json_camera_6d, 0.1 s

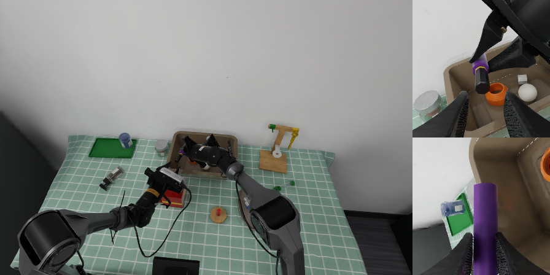R -85 52 888, -59 -4 81, 48 79 39, 21. L -123 111 823, 36 -55 75, 88 47 -7, 32. Camera 872, 1 -65 -76
{"right": {"position": [-0.085, 0.052, 0.888], "rotation": [0.650, -0.615, 0.446, 0.481, 0.788, 0.385], "gripper": 0.021}, "left": {"position": [-0.123, 0.111, 0.823], "rotation": [0.318, -0.686, -0.654, 0.877, 0.475, -0.072], "gripper": 0.032}}

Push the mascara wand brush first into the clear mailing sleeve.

{"right": {"position": [-0.085, 0.052, 0.888], "rotation": [0.650, -0.615, 0.446, 0.481, 0.788, 0.385], "gripper": 0.000}, "left": {"position": [-0.113, 0.092, 0.844], "rotation": [0.306, -0.672, -0.674, 0.890, 0.454, -0.048], "gripper": 0.032}}
